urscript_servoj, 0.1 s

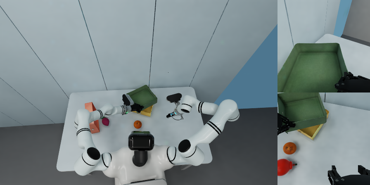R joints 65 35 -156 -119 86 51 52, 315 -265 252, 24 4 -97, 18 -98 0, 62. L joints -63 -89 163 62 -1 14 -82, 441 -56 168, 31 -75 -59, -88 -46 11, 2. Camera -153 10 1371, 52 -3 -85, -8 -100 -1
servoj([1.1386, 0.6179, -2.7293, -2.0683, 1.5090, 0.8966, 0.9089]) # right
rq_move(0) # right
servoj([-1.0972, -1.5463, 2.8515, 1.0767, -0.0131, 0.2512, -1.4233]) # left
rq_move(248) # left

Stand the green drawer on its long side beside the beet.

servoj([-1.0899, -1.5476, 2.8246, 1.0727, 0.0643, 0.2554, -1.4871]) # left
rq_move(255) # left
